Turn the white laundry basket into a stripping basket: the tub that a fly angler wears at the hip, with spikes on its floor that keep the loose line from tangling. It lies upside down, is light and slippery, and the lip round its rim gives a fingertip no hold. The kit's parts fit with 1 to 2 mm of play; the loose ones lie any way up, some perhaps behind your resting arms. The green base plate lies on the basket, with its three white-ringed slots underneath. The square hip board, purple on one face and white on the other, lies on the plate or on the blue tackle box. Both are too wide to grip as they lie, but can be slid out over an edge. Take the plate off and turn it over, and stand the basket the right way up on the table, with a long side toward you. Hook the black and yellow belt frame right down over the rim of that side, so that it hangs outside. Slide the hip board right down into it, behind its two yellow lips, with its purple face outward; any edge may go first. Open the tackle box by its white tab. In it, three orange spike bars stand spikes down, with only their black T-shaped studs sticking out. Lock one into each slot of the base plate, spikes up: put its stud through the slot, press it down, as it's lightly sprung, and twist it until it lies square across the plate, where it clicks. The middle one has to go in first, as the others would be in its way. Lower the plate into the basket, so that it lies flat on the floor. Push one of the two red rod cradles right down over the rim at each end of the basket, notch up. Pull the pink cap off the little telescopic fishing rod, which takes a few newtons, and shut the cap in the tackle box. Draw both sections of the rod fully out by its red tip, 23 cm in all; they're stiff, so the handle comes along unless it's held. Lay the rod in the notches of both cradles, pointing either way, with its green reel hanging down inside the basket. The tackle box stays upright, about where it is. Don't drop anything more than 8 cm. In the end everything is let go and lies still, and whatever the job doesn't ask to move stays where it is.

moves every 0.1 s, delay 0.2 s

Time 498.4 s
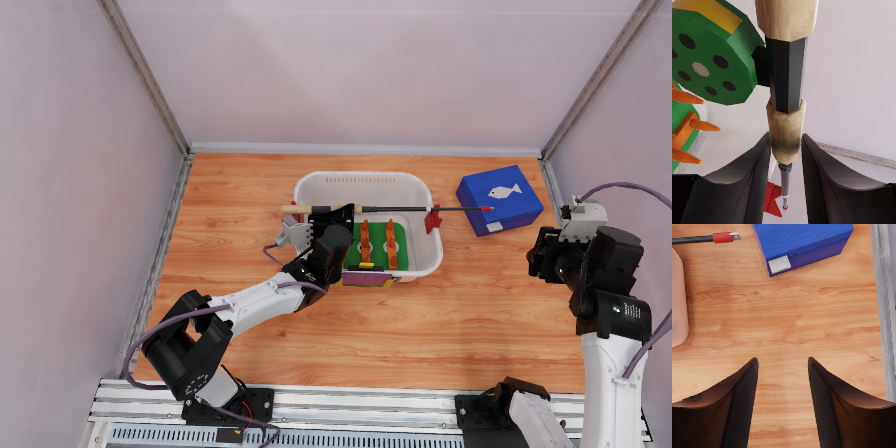C559 R604682339506558581600500492039 L507696375505527596503404527023

L498508493496501504490
L498508493496501504490
L498508493496501504490
L498509493496501504490
L498508493496501504490
L498508493496501504490
L498508494496501504490
L498508494496501504490
L498508494496501504490
L498508494497501504490
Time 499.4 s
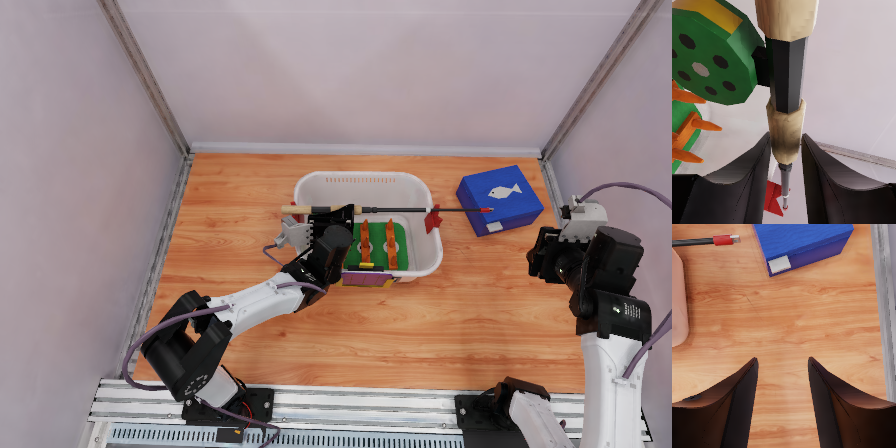C559 R604682339506558581600500492039 L507696375505528596503404527023

L498508494497501504490
L498508494497501503490
L498508494497501503490
L498507494497501503490
L498508494497501504490
L498507494497501504490
L499506496497501503520
L499505497498501502520
L499505497498501502519
L499504497
L499504497
L499504497
